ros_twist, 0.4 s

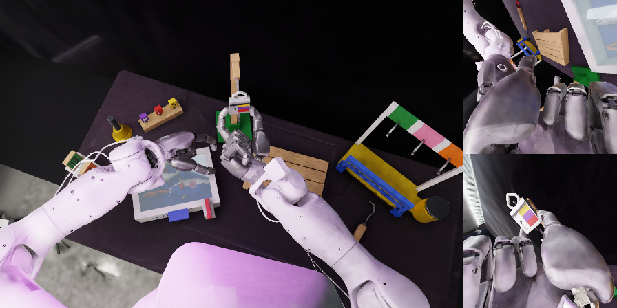R 527 110 317, 71 24 67, 34 -94 -2, 45, tips -55 -67 198, -52 -123 198, -27 -77 97, -7 -80 91, 11 -88 81. L 444 166 157, -2 -75 -66, 91 26 -33, 63, tips -57 59 196, -55 132 197, -27 77 97, -6 80 92, 12 87 83. Camera 179 28 1032, 32 10 -94, 28 -96 0

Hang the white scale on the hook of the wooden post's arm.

right_twist: {linear: {x: 0.016, y: 0.006, z: -0.004}, angular: {x: 0.00, y: 0.00, z: 0.00}}
right_gripper: {position: 0.000}
right_thumb: {thumb_x: 0.000, thumb_y: 0.000, thumb_z: 0.000}
right_index: {index_x: 0.000, index_y: 0.000, index_z: 0.000}
right_middle: {middle_x: 0.000, middle_y: 0.000, middle_z: 0.000}
right_ring: {ring_x: 0.000, ring_y: 0.000, ring_z: 0.000}
right_little: {little_x: 0.000, little_y: 0.000, little_z: 0.000}
left_twist: {linear: {x: 0.000, y: 0.000, z: 0.000}, angular: {x: 0.00, y: 0.00, z: 0.00}}
left_gripper: {position: 0.066}
left_thumb: {thumb_x: 0.000, thumb_y: 0.000, thumb_z: 0.000}
left_index: {index_x: 0.000, index_y: 0.000, index_z: 0.000}
left_middle: {middle_x: 0.000, middle_y: 0.000, middle_z: 0.000}
left_ring: {ring_x: 0.000, ring_y: 0.000, ring_z: 0.000}
left_little: {little_x: 0.000, little_y: 0.000, little_z: 0.000}
